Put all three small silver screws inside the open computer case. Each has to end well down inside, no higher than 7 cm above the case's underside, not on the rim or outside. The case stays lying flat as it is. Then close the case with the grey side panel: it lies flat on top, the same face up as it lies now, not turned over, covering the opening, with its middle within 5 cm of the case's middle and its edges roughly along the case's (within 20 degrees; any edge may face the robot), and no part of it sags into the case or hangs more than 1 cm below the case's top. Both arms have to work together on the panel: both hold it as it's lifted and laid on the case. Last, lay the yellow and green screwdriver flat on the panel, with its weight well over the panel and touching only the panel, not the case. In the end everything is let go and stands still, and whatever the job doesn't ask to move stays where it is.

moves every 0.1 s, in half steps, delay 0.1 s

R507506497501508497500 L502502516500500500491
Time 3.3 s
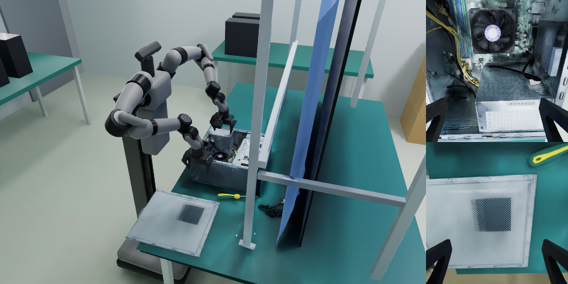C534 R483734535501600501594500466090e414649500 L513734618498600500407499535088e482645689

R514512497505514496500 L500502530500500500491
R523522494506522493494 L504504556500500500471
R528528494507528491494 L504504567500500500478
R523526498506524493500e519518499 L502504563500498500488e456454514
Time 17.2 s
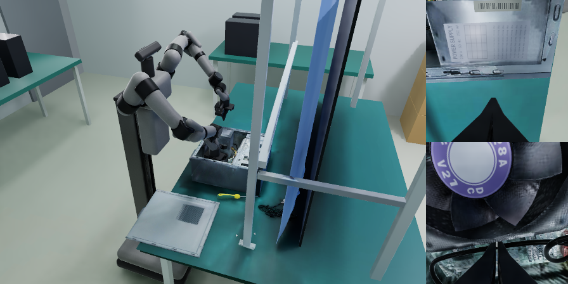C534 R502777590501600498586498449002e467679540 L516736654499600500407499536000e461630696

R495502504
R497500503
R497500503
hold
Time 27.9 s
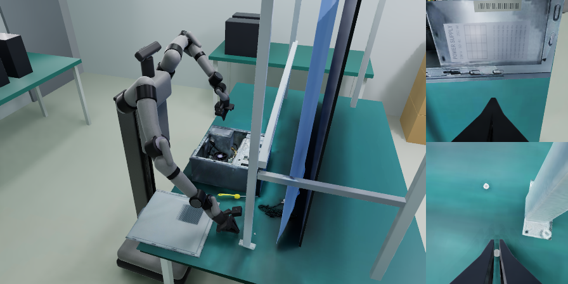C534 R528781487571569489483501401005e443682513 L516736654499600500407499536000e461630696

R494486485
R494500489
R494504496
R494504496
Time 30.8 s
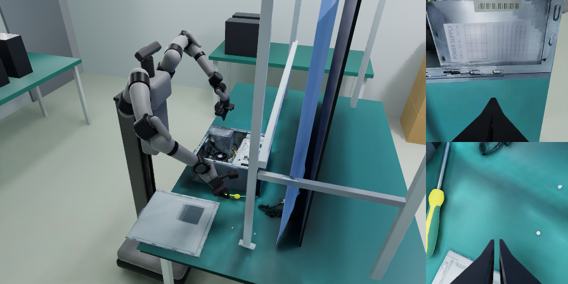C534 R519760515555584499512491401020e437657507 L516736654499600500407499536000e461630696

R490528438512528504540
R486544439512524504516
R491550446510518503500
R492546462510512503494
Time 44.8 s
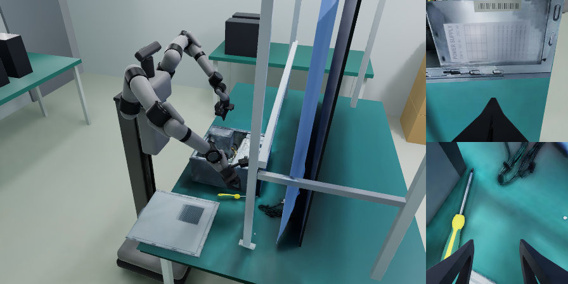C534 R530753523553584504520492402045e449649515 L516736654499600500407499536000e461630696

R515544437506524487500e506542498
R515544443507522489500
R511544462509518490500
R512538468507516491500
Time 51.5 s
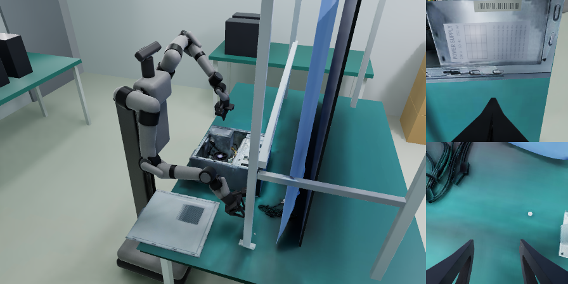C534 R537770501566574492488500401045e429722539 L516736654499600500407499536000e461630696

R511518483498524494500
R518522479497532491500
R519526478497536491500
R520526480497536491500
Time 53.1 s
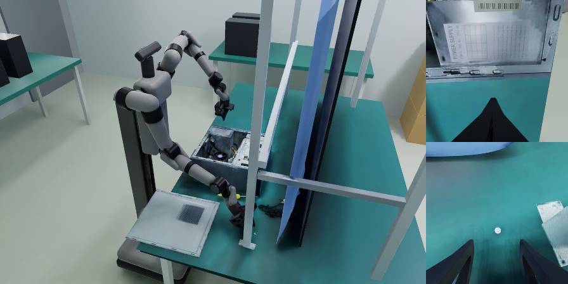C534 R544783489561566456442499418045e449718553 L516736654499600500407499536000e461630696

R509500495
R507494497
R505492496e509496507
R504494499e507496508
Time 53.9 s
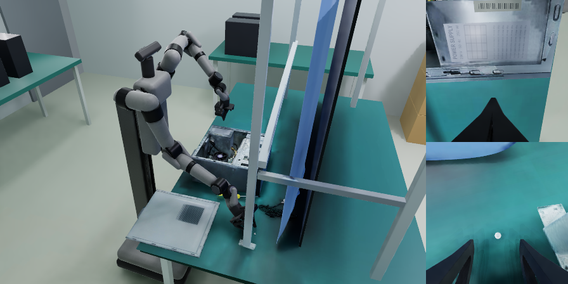C534 R545783488561566456441499419045e451717553 L516736654499600500407499536000e461630696

hold
hold
hold
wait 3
R503500497500500500477
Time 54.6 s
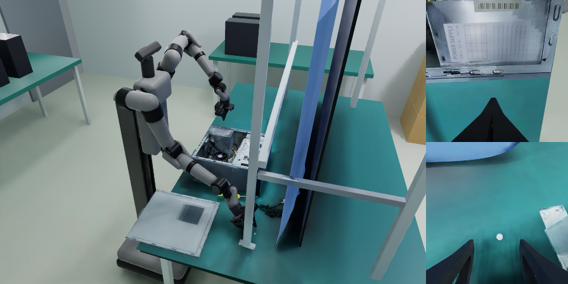C534 R546783489561566456442500419045e452716553 L516736654499600500407499536000e461630696

R506500493500500500477
R505500492500502500488
R505500492
R504502492
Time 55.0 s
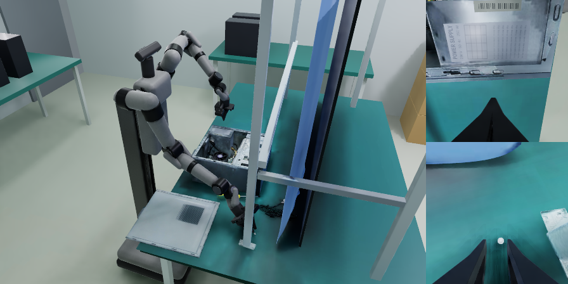C534 R547783488561566456442500419021e453714552 L516736654499600500407499536000e461630696

R504502492
R502502489
R504504488
R502504489
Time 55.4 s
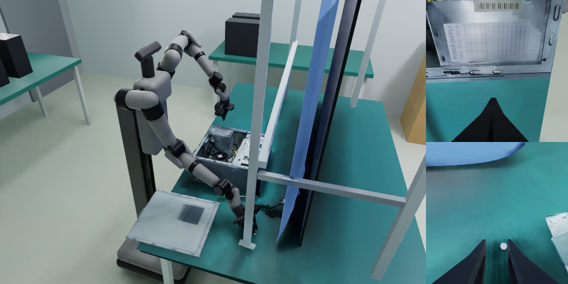C534 R549784488562566456442501419021e455712550 L516736654499600500407499536000e461630696

R498502490e513488500
R497502491e510492503
R500500500
R500500500500500500500
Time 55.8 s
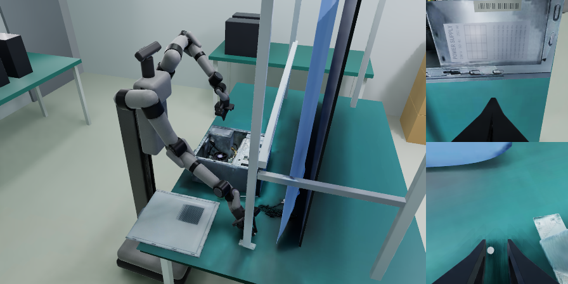C534 R548785485560566454440499420021e457710550 L516736654499600500407499536000e461630696

R498500494
R496502495
R497500497500500500480
R496500495500500500480
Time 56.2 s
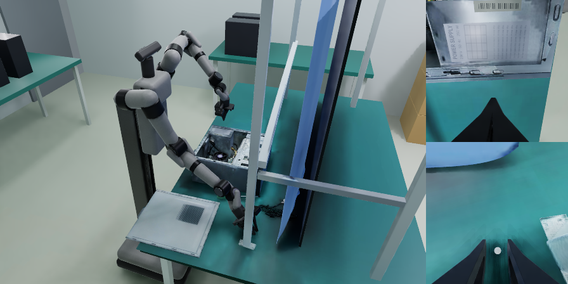C534 R548784486561565454440499420008e458710550 L516736654499600500407499536000e461630696

R497500497500500500493
R496504500
R496504500
R497502499
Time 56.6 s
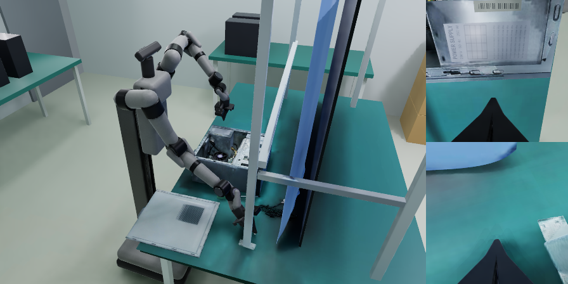C534 R548784485561565454440499420000e457711550 L516736654499600500407499536000e461630696

R497494499
R498486501
R498470505
R496460512
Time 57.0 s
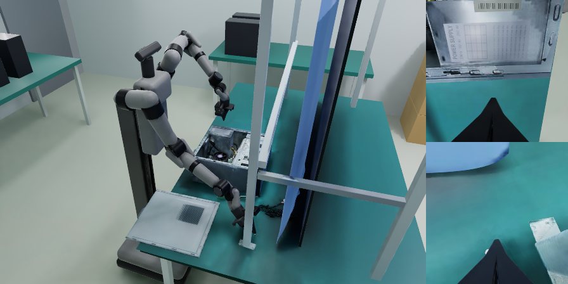C534 R547779484560565454440498420000e455713552 L516736654499600500407499536000e461630696

R498472511
R499498509
R499510509
R500506506
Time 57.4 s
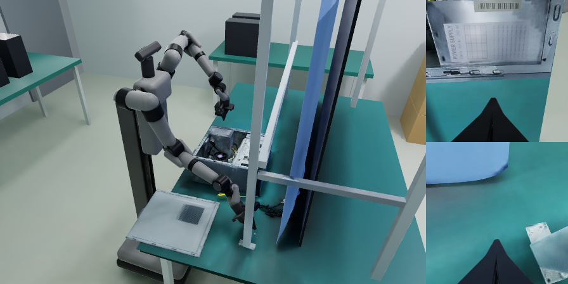C534 R547777485560565454440499420000e453715555 L516736654499600500407499536000e461630696

R501500504
R501500504
R501502504
hold
hold
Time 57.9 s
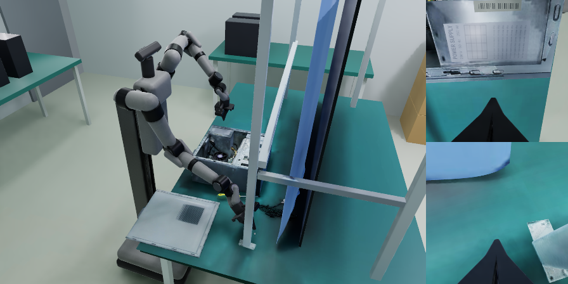C534 R547778485560565454440499420004e454715554 L516736654499600500407499536000e461630696

hold
R503502501501500502527
R503506503501500504527
R504512505501500504530
R503514501501502504512
R501510497501502502506
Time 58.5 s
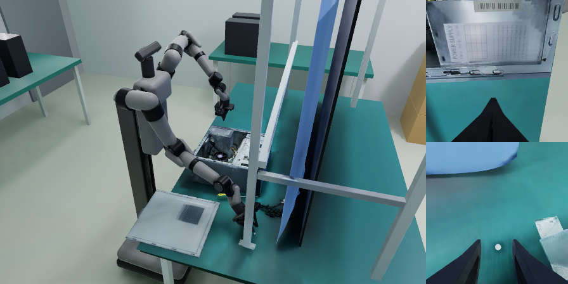C534 R547781488559569457441499419036e455714554 L516736654499600500407499536000e461630696

R504502492
R503500490
R502504493
R499506492
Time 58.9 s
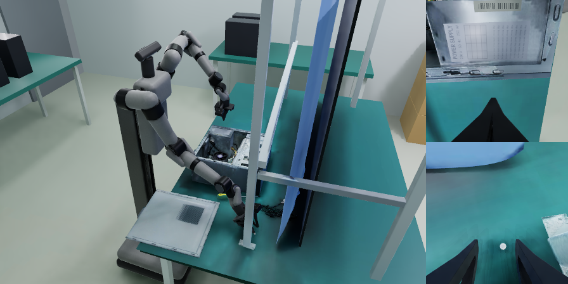C534 R548782488559568457442500419037e456712553 L516736654499600500407499536000e461630696

R498506490
R498502488
R498498488e509492501
R498496488e508494504
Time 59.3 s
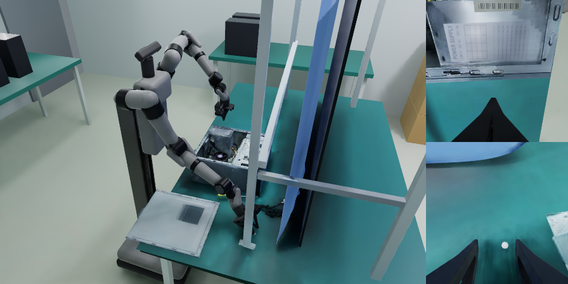C534 R547784487558569456441499419037e457711552 L516736654499600500407499536000e461630696

R502494495
R508494504
R506494500
R501498497
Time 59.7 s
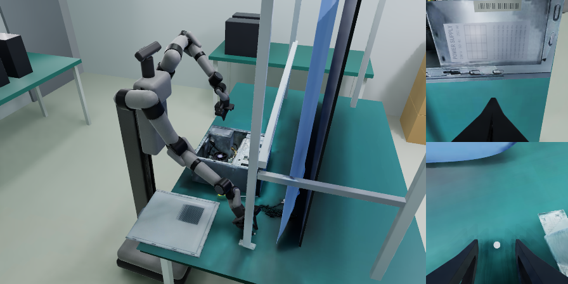C534 R547784486558568455440498420037e458711552 L516736654499600500407499536000e461630696

hold
hold
hold
R502502499501500502493
R503506497501500502493
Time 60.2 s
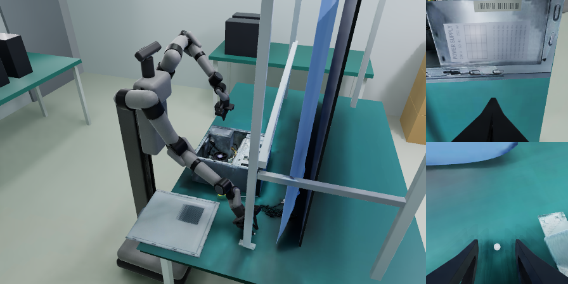C534 R548784487558568456441499420034e458710552 L516736654499600500407499536000e461630696

R502506495500500500491
R498506490498502501495
R495508491498502501495
R495508493
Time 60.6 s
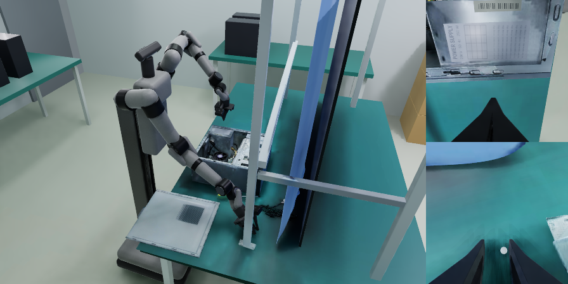C534 R549785487560568457441500419022e460708550 L516736654499600500407499536000e461630696

R495506493
R493506492
R492502490
R492502490
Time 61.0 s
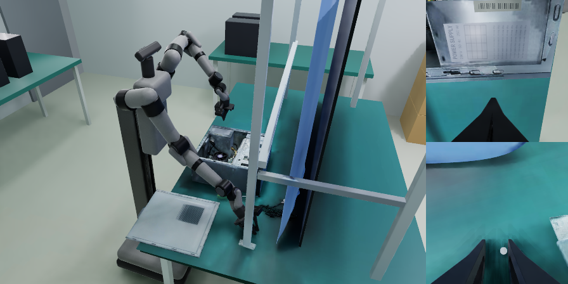C534 R549786487560568457442500419022e461707548 L516736654499600500407499536000e461630696

R493502492
R493502492
R494502496
R497502499
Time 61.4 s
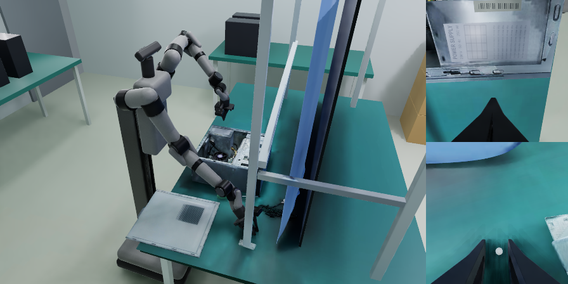C534 R549786486559568456441499419022e461706548 L516736654499600500407499536000e461630696

hold
hold
hold
hold
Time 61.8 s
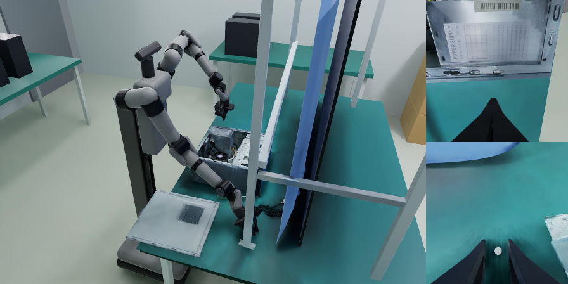C534 R549786486559568456441499420022e461706548 L516736654499600500407499536000e461630696

R498500501501500502479
R498502501501500502479
R501502502500500500492
R498502501
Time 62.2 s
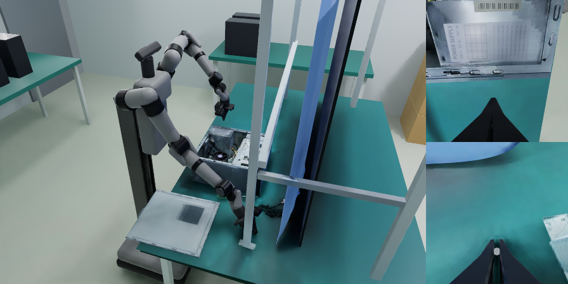C534 R549786486558568456440499420005e461706548 L516736654499600500407499536000e461630696

hold
hold
R500494504
R501484504
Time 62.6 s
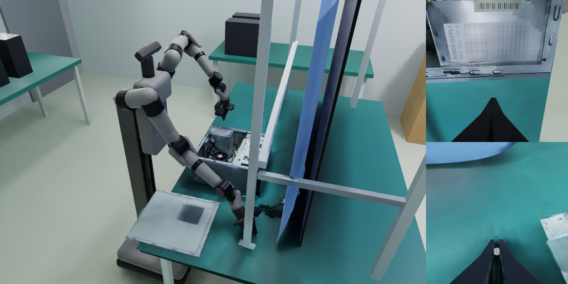C534 R547785485558568454439498421005e459709550 L516736654499600500407499536000e461630696

R497470510
R492460520
R493474515
R496500512
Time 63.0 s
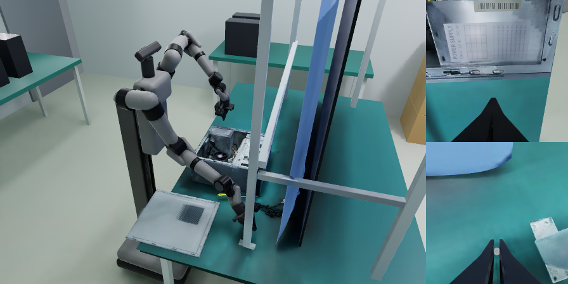C534 R547777486558567454439498420005e456713555 L516736654499600500407499536000e461630696

R497510510
R500504506
R501500504
R501500504
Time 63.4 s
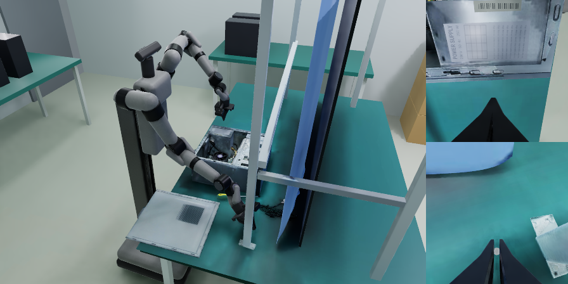C534 R546779487558568455440498420005e456714556 L516736654499600500407499536000e461630696

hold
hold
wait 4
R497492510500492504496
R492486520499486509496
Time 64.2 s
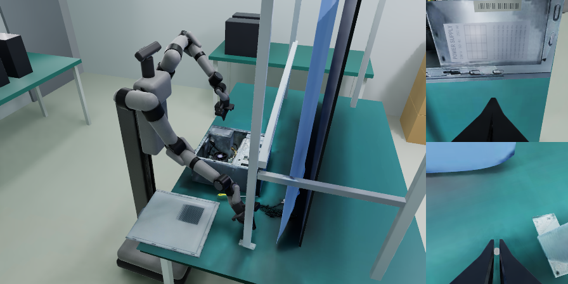C534 R546779488558569456442498419005e454715557 L516736654499600500407499536000e461630696

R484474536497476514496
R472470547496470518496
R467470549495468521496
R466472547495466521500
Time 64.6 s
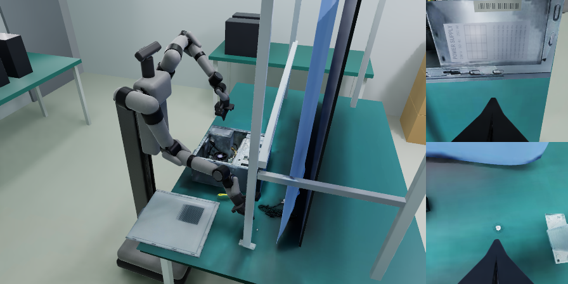C534 R544771498558574467460491409000e447720558 L516736654499600500407499536000e461630696

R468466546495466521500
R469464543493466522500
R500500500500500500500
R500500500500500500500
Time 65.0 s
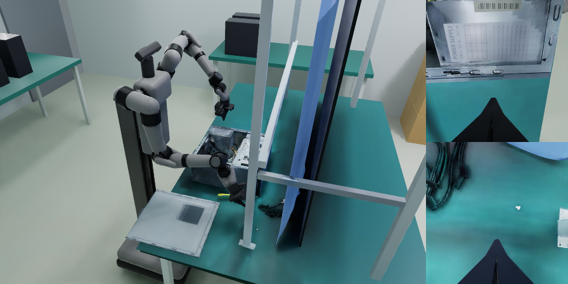C534 R541766506556579476478487403000e439723553 L516736654499600500407499536000e461630696

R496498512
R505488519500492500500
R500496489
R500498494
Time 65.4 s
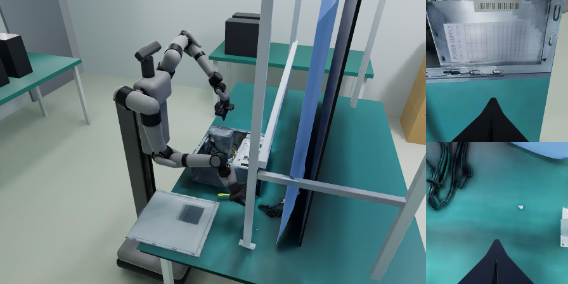C534 R540766508555581477479487403000e439723553 L516736654499600500407499536000e461630696

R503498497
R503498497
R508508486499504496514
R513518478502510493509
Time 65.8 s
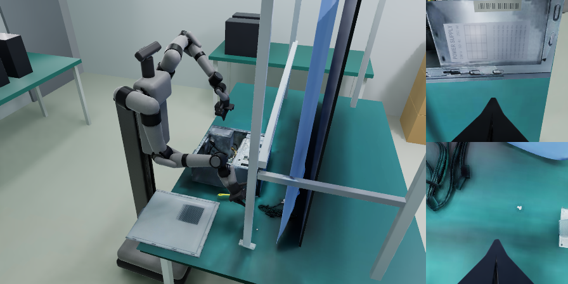C534 R540766507556580477478487403002e441723554 L516736654499600500407499536000e461630696

R520536463505520490521
R535540461508524486513
R529528470505520490508
R531520480505516490514
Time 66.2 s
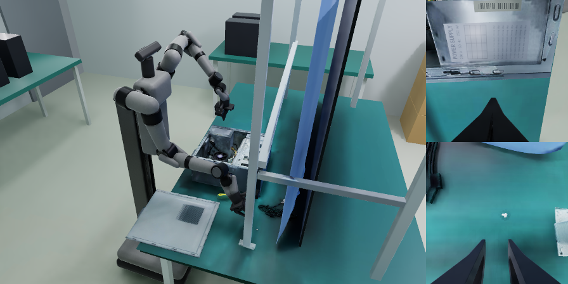C534 R543775498557577471464492407023e447720556 L516736654499600500407499536000e461630696

R530518478504516488513
R523520475503516490508
R515510488502508493500
R514508493500504496500
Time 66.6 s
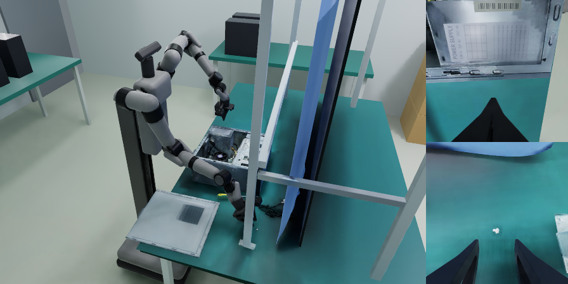C534 R547779494559574468456497410036e453716556 L516736654499600500407499536000e461630696

R515508488500504496500
R511512489501506497500
R509506495
R509502495
